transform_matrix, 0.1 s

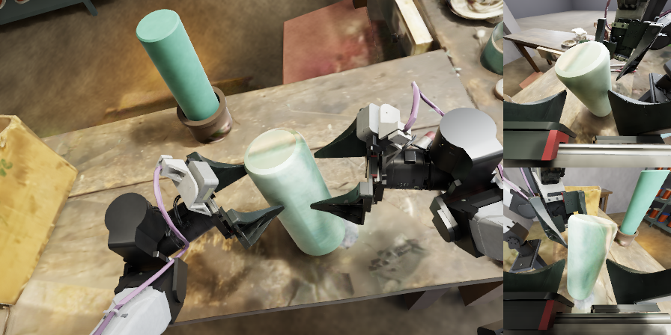R 270 -26 197, 24 97 0, 97 -24 0, 87. L 274 68 194, 43 -90 -1, -90 -43 0, 87. Camera 2 -5 701, 52 14 -84, -9 -97 -22
right matrix: -0.005 0.970 0.243 0.270 -0.002 -0.243 0.970 -0.026 1.000 0.004 0.003 0.197; gripper: 0.087
left matrix: 0.003 -0.901 0.434 0.274 -0.006 -0.434 -0.901 0.068 1.000 0.001 -0.006 0.194; gripper: 0.087

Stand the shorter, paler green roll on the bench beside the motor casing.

right matrix: 0.010 0.970 0.242 0.268 0.002 -0.242 0.970 -0.027 1.000 -0.009 -0.004 0.191
left matrix: 0.022 -0.928 0.373 0.261 0.001 -0.373 -0.928 0.062 1.000 0.021 -0.008 0.191
